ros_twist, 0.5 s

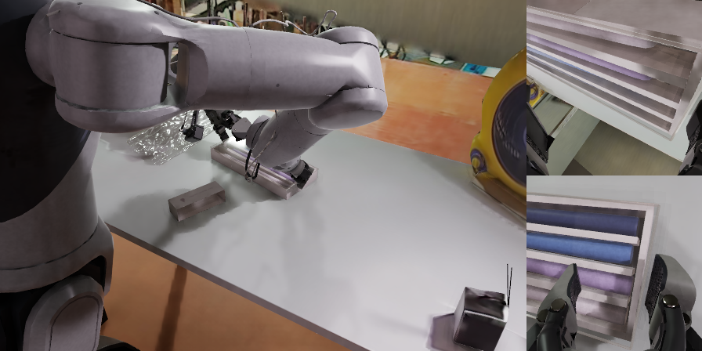R 518 -150 42, 65 19 -74, 5 -98 -22, 62. L 542 58 49, 13 -59 -80, 25 80 -54, 121. Camera -254 -623 665, 66 49 -57, 60 -80 0

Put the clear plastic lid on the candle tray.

right_twist: {linear: {x: -0.004, y: -0.020, z: 0.006}, angular: {x: 0.00, y: 0.00, z: 0.00}}
right_gripper: {position: 0.060}
left_twist: {linear: {x: 0.003, y: 0.023, z: 0.005}, angular: {x: 0.00, y: 0.00, z: 0.00}}
left_gripper: {position: 0.121}
